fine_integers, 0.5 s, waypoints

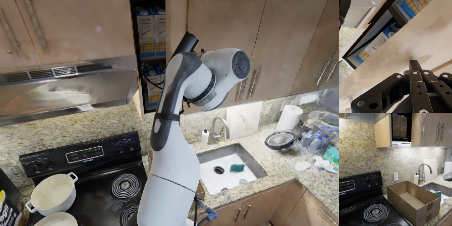R 464 -9 912, 90 28 -34, 44 -60 67, 0. Camera -253 157 1198, 81 -15 -57, -18 -98 -1
46436,-888,91218,20252,12303,16042,0

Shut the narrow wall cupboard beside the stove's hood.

53922,5406,90842,20377,11727,15973,0
